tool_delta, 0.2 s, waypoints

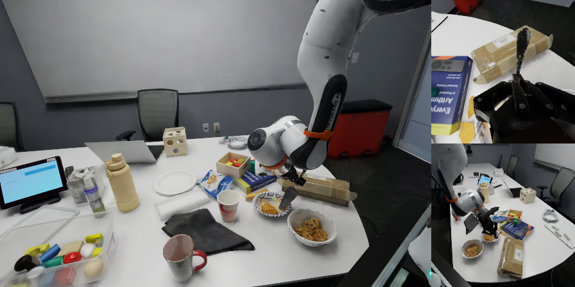R 289 513 693, 55 74 38, 50 7 -86, 7. Camera 630, -3 42 91, 100 7 0

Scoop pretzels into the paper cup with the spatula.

R487499510500486501494
